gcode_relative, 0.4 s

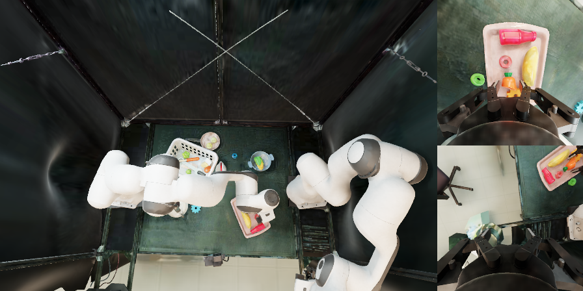R -421 -372 221, 0 0 -100, 98 -20 0, 85. L -88 -192 35, -1 13 -99, -39 91 12, 48. Camera -232 -28 1377, 35 1 -94, 0 -100 -1

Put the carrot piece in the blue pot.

T2 G91 G1 X-0.1 Y0.1 Z-1.1 A0.0 B0.0 C0.2 S47.9
